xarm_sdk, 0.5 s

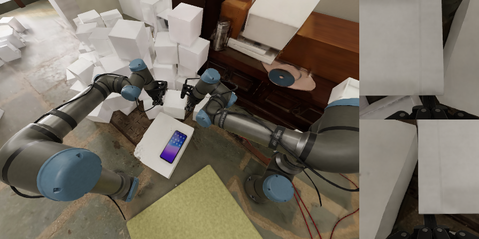R 441 -4 211, 5 36 -93, 99 -14 -1, 0. L 470 160 215, -4 -25 -97, -99 14 0, 0. Camera -21 2 923, 47 4 -88, 4 -100 -3
right.set_servo_cartesian([440.6, -4.0, 211.5, -179.7, -21.5, 81.7])
right.set_gripper_position(4)
left.set_servo_cartesian([469.5, 160.0, 215.3, 179.9, -14.6, -98.2])
left.set_gripper_position(0)

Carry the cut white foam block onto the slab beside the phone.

right.set_servo_cartesian([440.5, -2.1, 249.4, -179.8, -22.0, 81.9])
right.set_gripper_position(2)
left.set_servo_cartesian([468.9, 157.0, 250.6, 180.0, -15.0, -98.5])
left.set_gripper_position(3)
